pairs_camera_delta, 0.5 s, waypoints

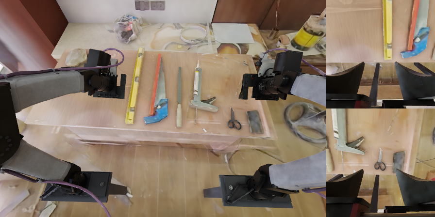R 381 -54 667, 3 -8 100, 100 4 -3, 86. L -220 -60 688, 4 -4 100, 100 7 -4, 82. Camera 759, -1 -49 -87

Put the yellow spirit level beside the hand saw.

R: position x=+0 y=+0 z=+0 grip=+1 | L: position x=-2 y=-1 z=-8 rotation rx=+1.7 ry=+0.2 rz=-1.1 grip=-1
